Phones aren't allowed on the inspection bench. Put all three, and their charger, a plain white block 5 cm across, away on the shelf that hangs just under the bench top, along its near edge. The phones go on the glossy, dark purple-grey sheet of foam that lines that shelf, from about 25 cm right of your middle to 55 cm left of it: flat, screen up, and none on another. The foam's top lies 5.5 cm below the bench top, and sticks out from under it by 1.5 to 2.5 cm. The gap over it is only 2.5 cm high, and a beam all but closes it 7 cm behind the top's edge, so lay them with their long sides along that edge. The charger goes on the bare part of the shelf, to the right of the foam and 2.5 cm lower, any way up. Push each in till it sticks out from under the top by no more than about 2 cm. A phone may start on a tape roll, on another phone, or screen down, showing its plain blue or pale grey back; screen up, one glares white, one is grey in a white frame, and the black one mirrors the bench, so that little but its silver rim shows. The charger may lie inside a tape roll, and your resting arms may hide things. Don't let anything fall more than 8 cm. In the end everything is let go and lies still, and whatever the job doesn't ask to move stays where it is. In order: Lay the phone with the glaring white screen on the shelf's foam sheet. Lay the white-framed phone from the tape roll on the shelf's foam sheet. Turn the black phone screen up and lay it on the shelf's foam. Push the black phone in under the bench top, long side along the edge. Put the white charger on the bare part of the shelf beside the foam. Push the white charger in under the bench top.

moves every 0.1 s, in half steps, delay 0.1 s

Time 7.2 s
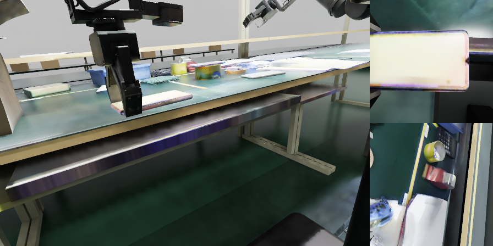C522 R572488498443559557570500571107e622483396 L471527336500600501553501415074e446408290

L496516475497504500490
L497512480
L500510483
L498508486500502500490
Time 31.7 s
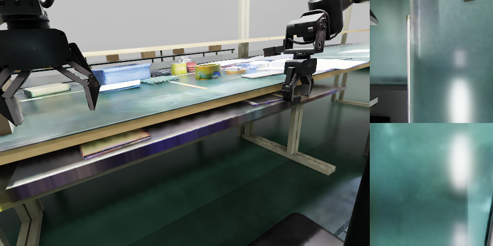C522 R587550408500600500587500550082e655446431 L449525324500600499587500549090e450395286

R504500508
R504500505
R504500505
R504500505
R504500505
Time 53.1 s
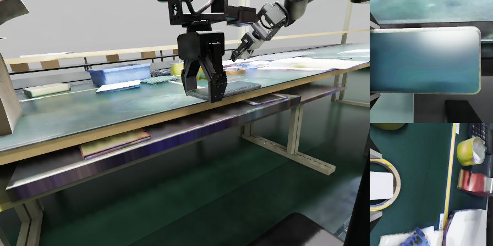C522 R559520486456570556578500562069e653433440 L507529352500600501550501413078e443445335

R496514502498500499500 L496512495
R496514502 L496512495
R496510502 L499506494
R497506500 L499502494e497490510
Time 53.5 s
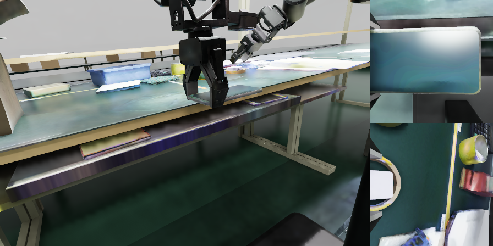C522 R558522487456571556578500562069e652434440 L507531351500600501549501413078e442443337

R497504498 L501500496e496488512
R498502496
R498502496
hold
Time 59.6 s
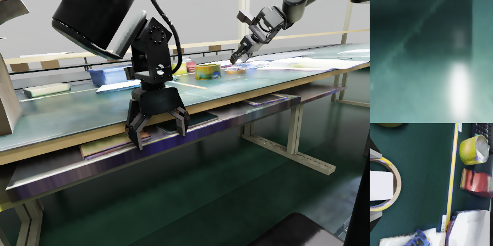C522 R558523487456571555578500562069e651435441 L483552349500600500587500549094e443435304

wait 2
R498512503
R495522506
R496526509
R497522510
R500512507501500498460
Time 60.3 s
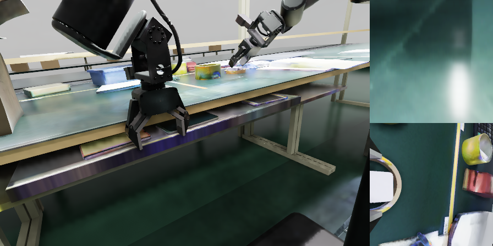C522 R557526488456571555578501562069e650437441 L483552349500600500587500549094e443435304

R502504504501500498460
R503502502501500498467
R503502502501500498482
R503500502500500500482
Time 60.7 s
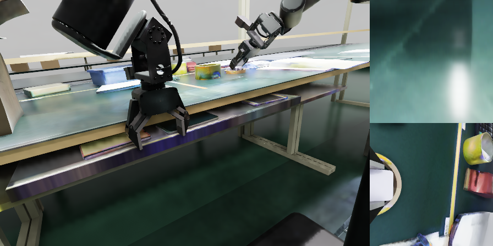C522 R556527488456571555578500562044e649437441 L483552349500600500587500549094e443435304

R502500501500500500482
R502484501
R502466501
R499452504
R497448505
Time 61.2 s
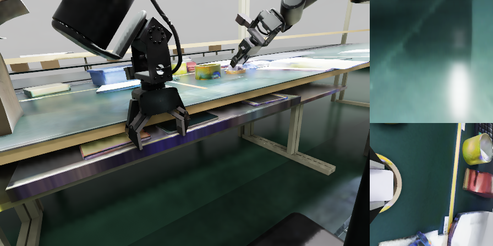C522 R557524488456571555578500562044e650435441 L483552349500600500587500549094e443435304

R498466503
R497484505
R500496503
R500496503
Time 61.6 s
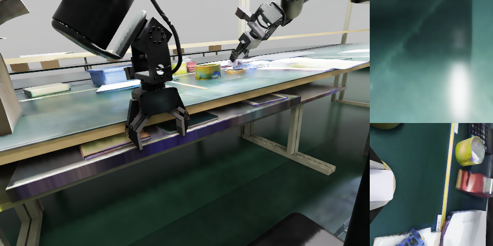C522 R557519488456571555578500563044e652433441 L483552349500600500587500549094e443435304

R499496502
R499496502
R499496502
R499496502
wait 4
R518500478502502501490 L507486490
R535502454503502502490 L511472481
R549512435502502501490 L515466472
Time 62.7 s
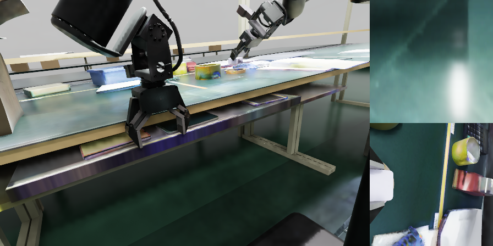C522 R558517487455569557579500562044e654432440 L483550348500600500587500549094e443434303

R534512453 L512478479
R533512455498502499490 L507466490
R538506446502504501490 L501446498
R549512435500504500490 L499434502
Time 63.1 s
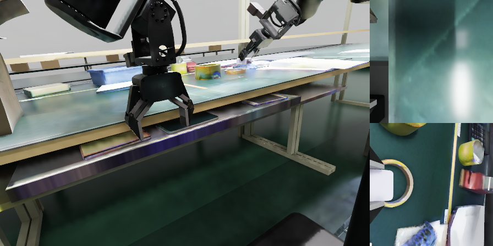C522 R566518477456567559580500560044e659430435 L485543345500600500587500549094e443429299

R534512453 L499458504
R533510455500502500490 L499458504
R538506446 L499444502
R551514433500502500490 L498434503
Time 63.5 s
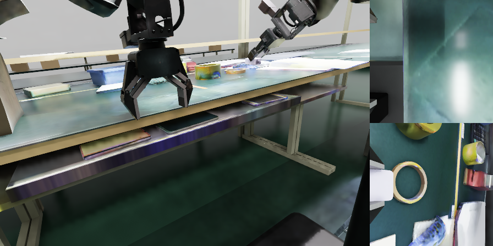C522 R573518468456565561581499559044e664429431 L485532345501600500587500549094e443422296

R534510456 L498456503
R534512453498504499490 L498484503
R540506445502504501490
R549512432500502500490
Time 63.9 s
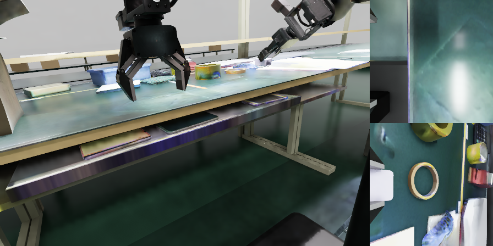C522 R580519459456563564582499557044e667427428 L485525345500600500587500549094e444417293

R535512454
R533510455499502502490
R538504446502504501490
R553514432500504497490
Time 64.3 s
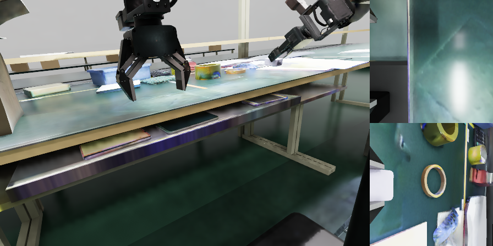C522 R586519449456561566583500556044e669427425 L485525345500600500587500549094e444417293

R535512454
R537512455498502499490
R540506448503504502490
R549512435
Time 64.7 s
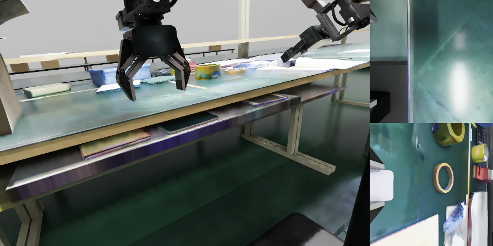C522 R594519440457559568584499554044e670428423 L485525345500600500587500549094e444417293

R532512452e507510483
R533510455500502500490
R541506446
R548512433500504500490
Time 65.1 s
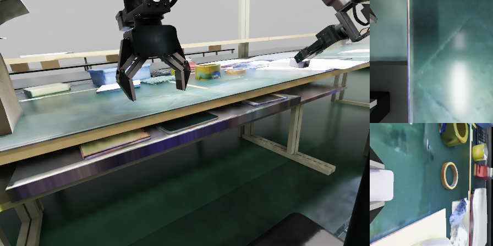C522 R601520431458558570585499552044e671430420 L485525345500600500587500549094e444417293

R533510455
R528520454497502500490
R537524448502502501490
R540528440
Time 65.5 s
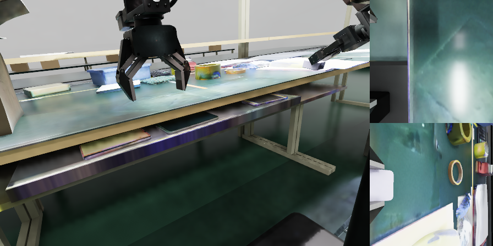C522 R609521422459556572587500550044e671435418 L485525345500600500587500549094e444417293

R525546461500500500490
R513556482e492544470
R503554492e494538471
R506532495
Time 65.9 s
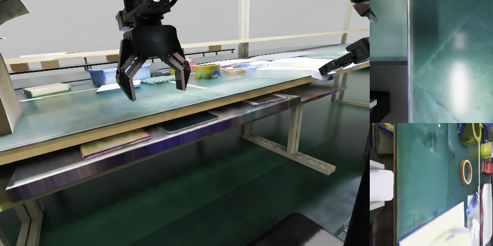C522 R613530416459555572587500550044e669443414 L485525345500600500587500549094e444417293

R499524494
R498526499
R497526498
R498522499
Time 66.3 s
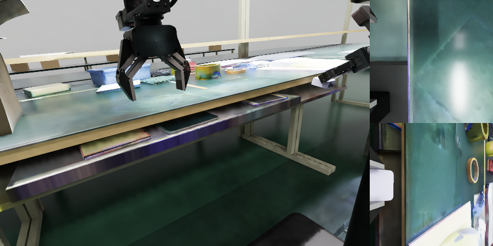C522 R613536416459555572587500549044e668447411 L485525345500600500587500549094e444417293

R498518499
R498516499
R497514498e502506487
R497512498e503506485
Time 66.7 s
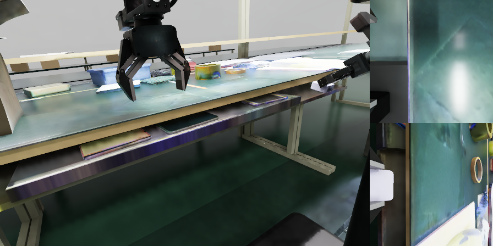C522 R612539417458555572587500550044e667450410 L485525345500600500587500549094e444417293

R502514497
R500512497
R498506496
R498504496
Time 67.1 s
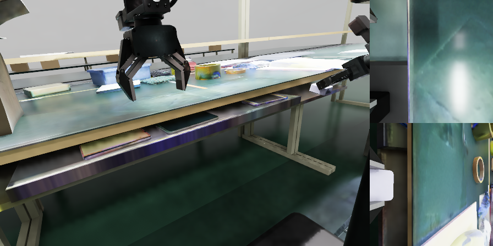C522 R613541417459555572587500550044e667450409 L485525345500600500587500549094e444417293

R500504497
R501502496
R501502496
R500502497
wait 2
R495520504502500501490
R492540511505500503490
